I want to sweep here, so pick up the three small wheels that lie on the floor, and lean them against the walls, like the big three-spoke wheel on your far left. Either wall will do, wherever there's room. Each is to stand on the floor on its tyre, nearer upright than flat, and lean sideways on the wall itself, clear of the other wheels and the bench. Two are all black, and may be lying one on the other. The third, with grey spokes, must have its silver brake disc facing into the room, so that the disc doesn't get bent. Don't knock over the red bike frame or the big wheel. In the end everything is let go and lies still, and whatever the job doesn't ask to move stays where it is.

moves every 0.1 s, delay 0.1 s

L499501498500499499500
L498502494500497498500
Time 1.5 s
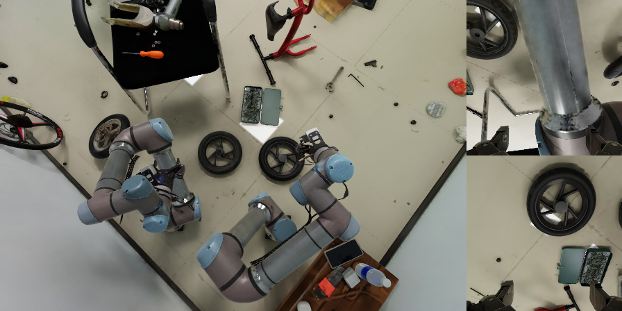C578 R573730312504588547400500508087 L421729297487560579401489492088

L497505488499493496500
L496508480499488493500
L497512474499483489500
L501516470499478486500
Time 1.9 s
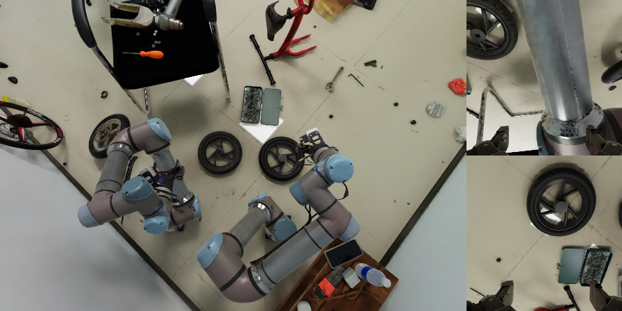C578 R573730312504588547400500508087 L420730294485561578401492487088

L507520469500474483500
L513523473501470481500
L520527480503467480500
L525529490504465479500
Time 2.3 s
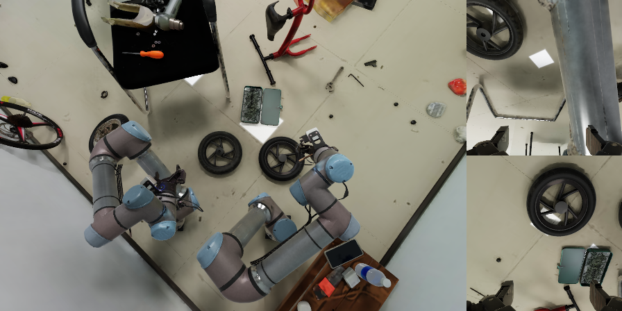C578 R573730312504588547400500508087 L421734287477564573406505467088

L529532502506464478500
L529533516508463478500
L527534528510463479500
L522533539511464480500
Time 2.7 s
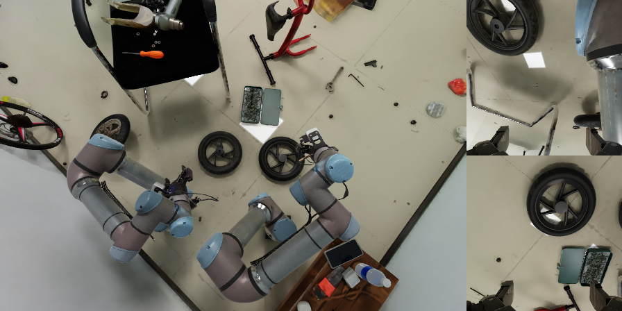C578 R573730312504588547400500508087 L427741286468566568422522441088

L516531546512467482500
L509529549512470485500
L503525548512474487500
L499521542510478490500
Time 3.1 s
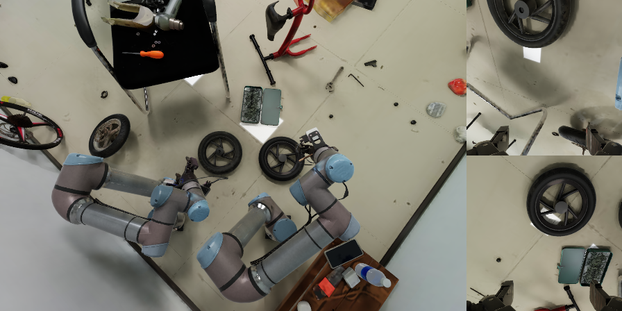C578 R573730312504588547400500508087 L432749295459566564446539425088

L497515532508484493500
L497510521505490496500
L498506512503494498500
L499503507501497499500
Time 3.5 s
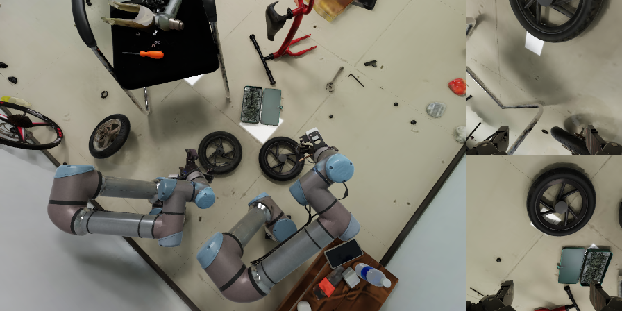C578 R573730312504588547400500508087 L431753304454564562460547422088

L499502503
L500501502
hold
hold
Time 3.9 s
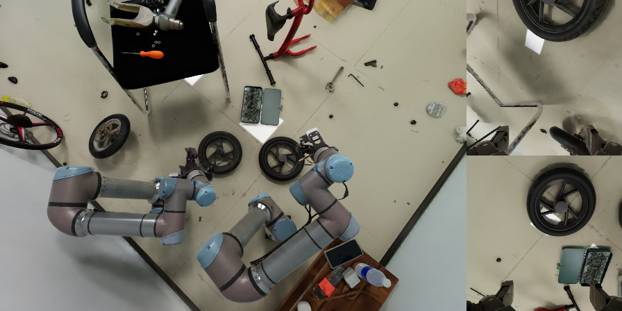C578 R573730312504588547400500508087 L431753305454564561462548421088

L500502503501499500500
L499507509502496498500
L496514518504492497500
L491524530507487495500
L483533543510481493500
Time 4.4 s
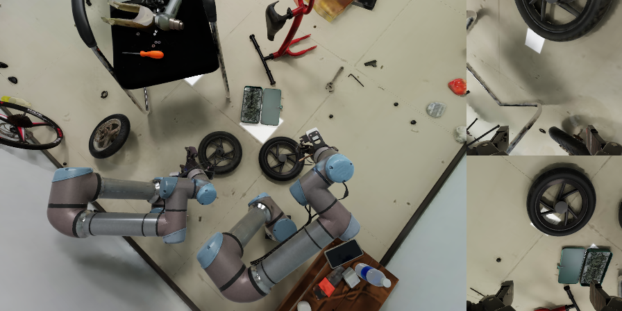C578 R573730312504588547400500508087 L431755307453564561465550421088

L471542555513476491500
L456549566517471491500
L437554572519467491500
L416558574522464491500
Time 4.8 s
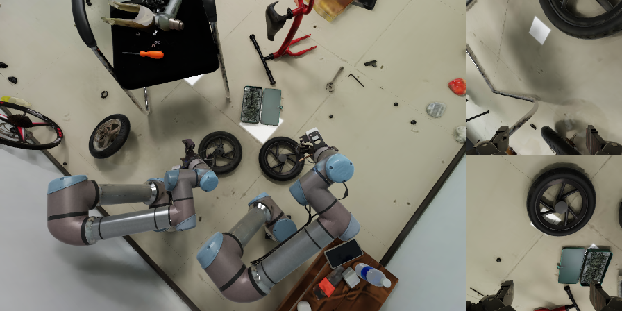C578 R573730312504588547400500508087 L425764319446561558483559421088

L428545556517472494500
L412545551519471495500
L396545543520469496500
L375547536522466498500
